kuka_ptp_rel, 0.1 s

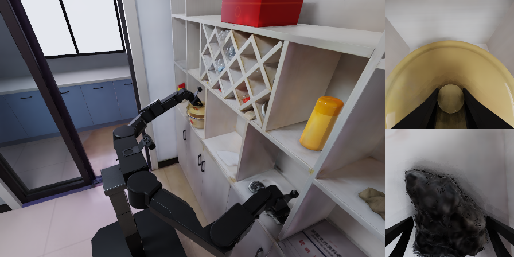R joints -83 59 81 -71 -85 -23 68, 672 -484 -403, 39 -8 -92, -20 -98 0, 99. L joints 79 -51 -50 72 71 4 -68, 736 397 -237, 75 -13 -65, -17 -99 1, 32. Torso joints 120. Base. Camera 62 -751 440, 38 73 -56, 89 -47 0

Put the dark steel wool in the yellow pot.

R: PTP_REL {A1 0.31, A2 0.00, A3 0.00, A4 0.08, A5 -0.01, A6 0.00, A7 -0.24}
R: GRIP(99.6)
L: GRIP(11.8)
